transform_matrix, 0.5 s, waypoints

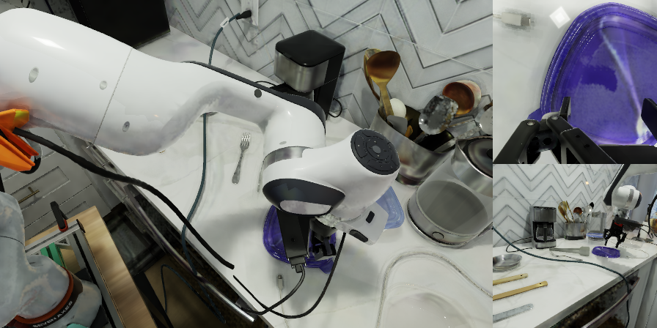R 527 -269 43, 3 14 -99, 47 87 14, 70. Camera 237 -420 654, 38 51 -77, 80 -60 0
matrix: -0.881 0.473 0.034 0.527 0.472 0.870 0.144 -0.269 0.039 0.143 -0.989 0.043; gripper: 0.070

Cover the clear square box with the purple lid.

matrix: -0.666 0.746 0.004 0.505 0.746 0.666 0.008 -0.213 0.003 0.009 -1.000 0.050
